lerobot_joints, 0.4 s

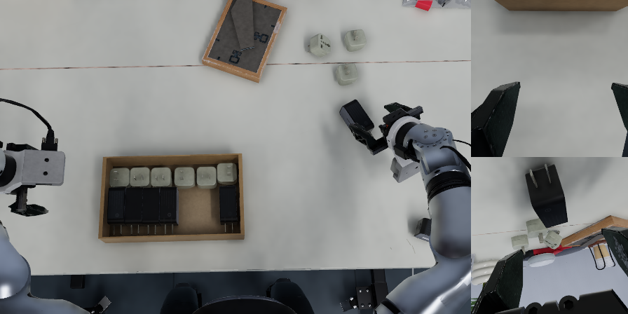R joints -91 -68 116 34 -86 -10 -32, 399 -239 81, 62 33 -71, -46 89 1, 72. L joints -92 80 -104 52 -40 -30 -87, 274 318 113, 0 -26 -97, -100 -1 0, 72. Camera 54 11 917, 31 -1 -95, -2 -100 0
{"right_j1.pos": -90.9, "right_j2.pos": -68.2, "right_j3.pos": 116.0, "right_j4.pos": 33.9, "right_j5.pos": -85.8, "right_j6.pos": -10.0, "right_j7.pos": -32.0, "right_grip.pos": 88, "left_j1.pos": -91.9, "left_j2.pos": 79.5, "left_j3.pos": -104.3, "left_j4.pos": 52.1, "left_j5.pos": -40.3, "left_j6.pos": -30.3, "left_j7.pos": -87.1, "left_grip.pos": 88}

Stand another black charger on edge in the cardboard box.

{"right_j1.pos": -87.3, "right_j2.pos": -65.7, "right_j3.pos": 116.0, "right_j4.pos": 39.1, "right_j5.pos": -85.8, "right_j6.pos": -6.3, "right_j7.pos": -33.7, "right_grip.pos": 88, "left_j1.pos": -91.9, "left_j2.pos": 79.5, "left_j3.pos": -104.3, "left_j4.pos": 52.1, "left_j5.pos": -40.3, "left_j6.pos": -30.3, "left_j7.pos": -87.1, "left_grip.pos": 88}
